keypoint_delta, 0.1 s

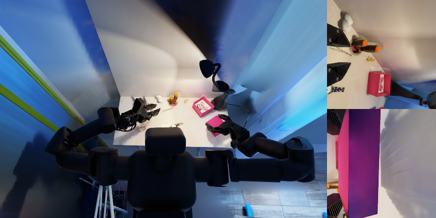R 309 1103 511, -47 57 67, -82 -1 -57, 100. L -44 1008 543, 66 50 57, 65 0 -76, 29. Camera 1173, 0 88 47, 100 0 0

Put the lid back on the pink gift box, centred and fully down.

R494467549494495501504499505 L500500500500500500500500500
